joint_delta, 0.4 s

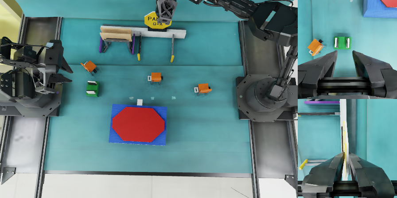R joints -37 25 -18 5 68 -35, 300 -32 166, 9 26 -96, 100 -6 7, 4. L joints 10 -52 49 -6 63 11, 18 269 223, 0 -49 -87, -100 0 0, 25. Camera -205 1 869, 22 0 -97, 2 -100 0

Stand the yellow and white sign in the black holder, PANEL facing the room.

R501507518498481498496 L500500500500500500501
